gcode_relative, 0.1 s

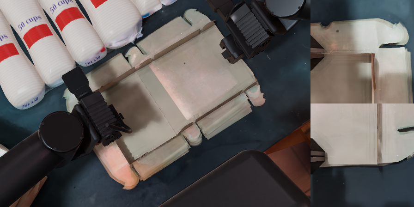R 349 -297 24, 0 -1 -100, 1 -100 1, 3. L 351 66 34, 1 0 -100, 1 -100 0, 2. Camera 165 50 1074, 17 -11 -98, -53 -85 0

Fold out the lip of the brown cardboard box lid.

T1 G91 G1 X-0.5 Y-0.1 Z0.4 A0.0 B0.0 C0.0 S2.7
T2 G91 G1 X0.4 Y-0.3 Z3.4 A0.0 B0.0 C0.0 S21.6
